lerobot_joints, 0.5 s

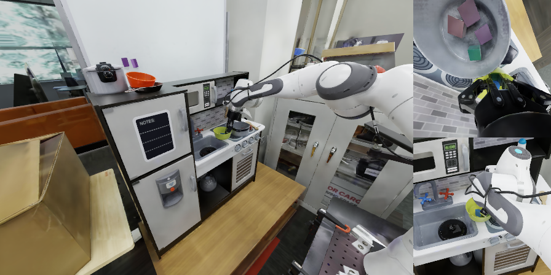R joints -40 64 39 -60 -22 123 -54, 784 -200 28, 20 21 -96, -67 74 2, 24. Camera 204 456 479, 67 -56 -48, -66 -75 -5
{"j1.pos": -40.3, "j2.pos": 63.8, "j3.pos": 38.8, "j4.pos": -60.5, "j5.pos": -22.2, "j6.pos": 122.6, "j7.pos": -54.4, "grip.pos": 27}

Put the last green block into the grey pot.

{"j1.pos": -41.4, "j2.pos": 61.9, "j3.pos": 39.3, "j4.pos": -62.7, "j5.pos": -22.0, "j6.pos": 122.7, "j7.pos": -54.1, "grip.pos": 0}
